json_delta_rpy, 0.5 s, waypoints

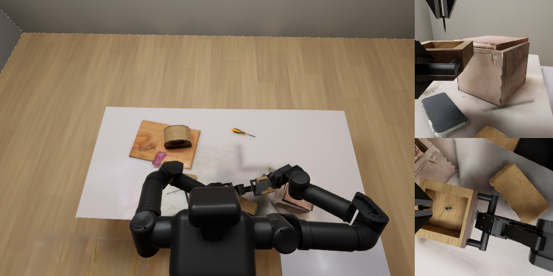R 245 -321 213, 0 1 -100, 89 45 1, 6. L 232 -238 139, 21 -92 -34, -8 33 -94, 14. Camera 6 3 1375, 40 2 -92, 1 -100 -2

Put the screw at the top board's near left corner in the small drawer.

{"right": {"position": {"x": 5.6, "y": 13.7, "z": -48.9}, "rotation": {"roll": -1.2, "pitch": 0.4, "yaw": 1.0}, "grip": 0.00}, "left": {"position": {"x": 0.1, "y": 0.3, "z": -0.4}, "rotation": {"roll": 0.0, "pitch": 0.1, "yaw": 0.0}, "grip": 0.00}}
